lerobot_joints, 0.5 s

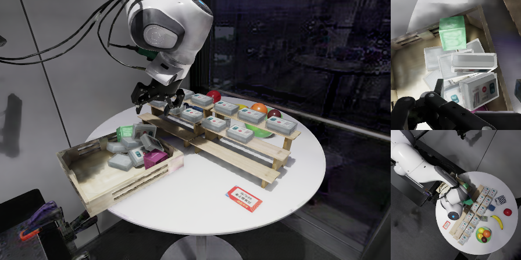R joints 4 11 -9 -118 33 111 88, 529 63 165, -15 49 -86, 92 -26 -31, 83. Camera 200 -490 453, 60 64 -49, 73 -69 -1
{"j1.pos": 3.9, "j2.pos": 11.1, "j3.pos": -9.4, "j4.pos": -117.6, "j5.pos": 33.2, "j6.pos": 111.3, "j7.pos": 88.4, "grip.pos": 99}

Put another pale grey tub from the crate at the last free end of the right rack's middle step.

{"j1.pos": 6.4, "j2.pos": 14.5, "j3.pos": -8.5, "j4.pos": -120.8, "j5.pos": 36.4, "j6.pos": 117.9, "j7.pos": 86.6, "grip.pos": 100}
